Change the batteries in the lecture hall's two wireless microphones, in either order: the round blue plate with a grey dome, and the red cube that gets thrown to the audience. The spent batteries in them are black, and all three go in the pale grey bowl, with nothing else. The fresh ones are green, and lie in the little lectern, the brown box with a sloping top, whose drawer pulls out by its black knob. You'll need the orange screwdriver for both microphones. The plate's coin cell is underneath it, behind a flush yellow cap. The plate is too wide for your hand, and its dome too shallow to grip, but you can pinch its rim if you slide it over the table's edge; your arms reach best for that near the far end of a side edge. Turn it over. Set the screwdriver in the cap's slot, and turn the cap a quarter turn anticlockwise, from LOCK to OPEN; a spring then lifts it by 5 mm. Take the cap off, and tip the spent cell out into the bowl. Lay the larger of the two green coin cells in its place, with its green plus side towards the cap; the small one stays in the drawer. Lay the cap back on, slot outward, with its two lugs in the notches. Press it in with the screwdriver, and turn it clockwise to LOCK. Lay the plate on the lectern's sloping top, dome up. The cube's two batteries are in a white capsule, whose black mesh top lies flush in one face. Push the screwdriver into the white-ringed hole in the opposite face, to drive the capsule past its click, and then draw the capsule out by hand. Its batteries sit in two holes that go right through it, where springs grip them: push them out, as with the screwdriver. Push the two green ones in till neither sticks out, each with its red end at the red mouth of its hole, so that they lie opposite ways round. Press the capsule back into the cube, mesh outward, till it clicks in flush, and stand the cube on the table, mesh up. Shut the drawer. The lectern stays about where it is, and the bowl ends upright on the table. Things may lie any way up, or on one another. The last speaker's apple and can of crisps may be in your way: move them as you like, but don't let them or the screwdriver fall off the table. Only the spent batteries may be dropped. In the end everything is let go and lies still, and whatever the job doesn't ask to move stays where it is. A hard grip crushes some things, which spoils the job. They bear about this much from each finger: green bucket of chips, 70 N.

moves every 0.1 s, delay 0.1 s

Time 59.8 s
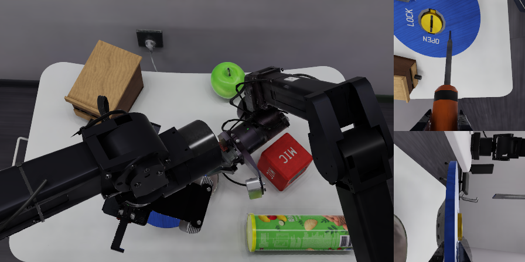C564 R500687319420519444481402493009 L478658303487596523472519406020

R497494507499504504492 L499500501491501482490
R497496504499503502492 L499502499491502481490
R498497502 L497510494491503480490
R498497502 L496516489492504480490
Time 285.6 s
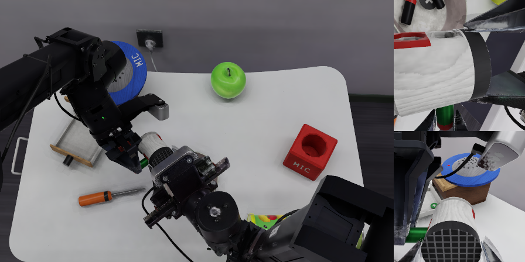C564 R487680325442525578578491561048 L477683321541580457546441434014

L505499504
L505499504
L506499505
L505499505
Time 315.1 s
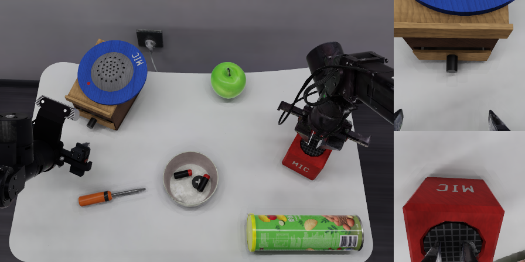C564 R561697340502600500589498454018 L441701344526572564592501461069

R500467501501500500510
R500461501501500500535
R500462498500500500530
R501472496499500500530
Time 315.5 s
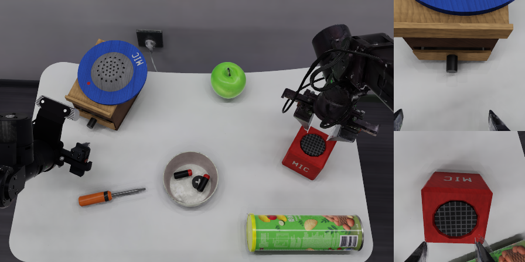C564 R561685342501600501589499454047 L441701344526572564592501461069

R501480497499500500516
R500491498499500500507
R500496499
R500498499
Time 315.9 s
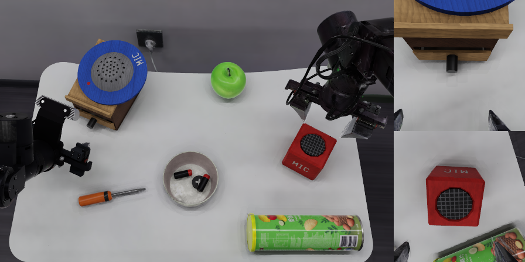C564 R561679341502600500589499454069 L441701344526572564592501461069

R500498500
R500498500
hold
hold
hold
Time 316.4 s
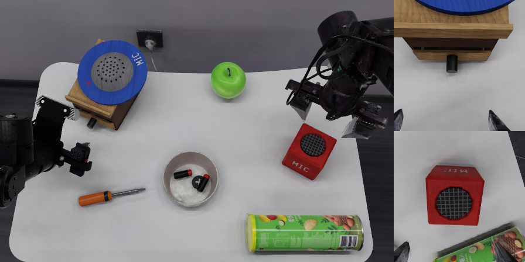C564 R561679341502600500589499454069 L441701344526572564592501461069

hold
hold
hold
hold
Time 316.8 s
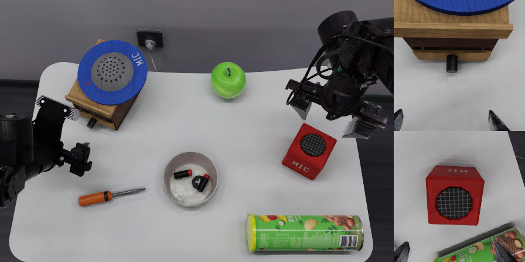C564 R561678341502600500589499454069 L441701344526572564592501461069

hold
hold
hold
hold
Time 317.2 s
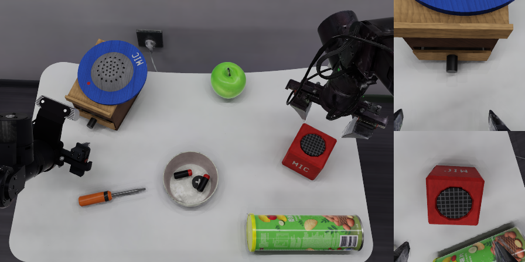C564 R561678341502600500589499454069 L441701344526572564592501461069

hold
hold
hold
hold
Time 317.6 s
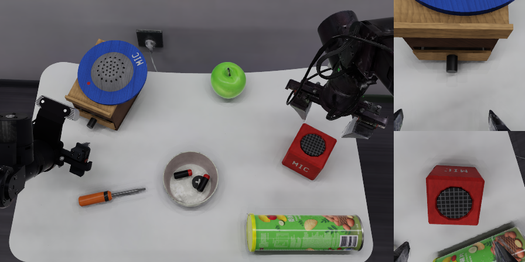C564 R561678341502600500589499454069 L441701344526572564592501461069

done
